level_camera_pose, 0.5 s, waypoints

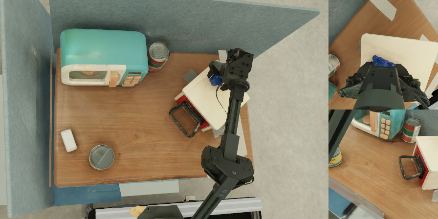R 383 808 286, 3 100 1, 76 -2 -65, 40. Camera 932, 27 94 22, 96 -27 0
R596702321503600501576498435040

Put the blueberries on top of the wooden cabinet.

R597703321501600500576499435051
